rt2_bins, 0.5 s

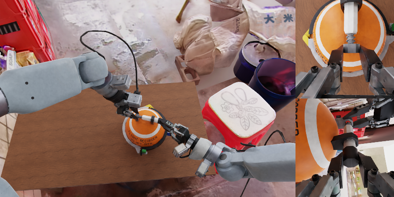R 414 -45 648, 66 75 -3, 8 -3 100, 22. L 444 50 650, -12 -40 -91, -96 28 0, 22. Camera 103 31 1381, 50 -4 -87, -8 -100 0

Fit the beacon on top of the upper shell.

0 130 132 128 149 195 131 255 128 128 128 128 128 128 255
